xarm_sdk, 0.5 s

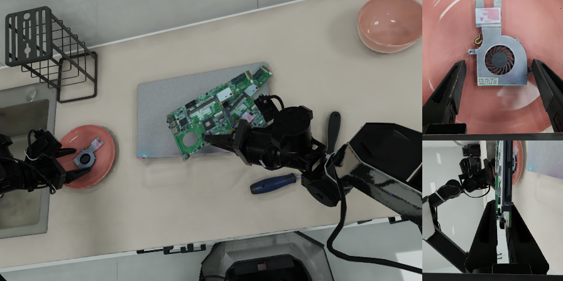R 369 32 134, 42 89 -17, -8 -15 -98, 5. L 431 390 27, 37 -50 -78, -81 -59 0, 65. Camera 143 -42 720, 36 12 -93, -15 -97 -18
right.set_servo_cartesian([369.2, 31.8, 133.7, -100.0, 0.7, -25.1])
right.set_gripper_position(38)
left.set_servo_cartesian([430.9, 390.4, 26.8, -179.9, -38.8, -53.8])
left.set_gripper_position(520)

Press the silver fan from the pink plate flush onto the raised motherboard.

right.set_servo_cartesian([369.1, 31.8, 133.5, -100.1, 0.8, -25.1])
right.set_gripper_position(0)
left.set_servo_cartesian([429.7, 389.0, 17.6, -180.9, -38.5, -52.7])
left.set_gripper_position(527)
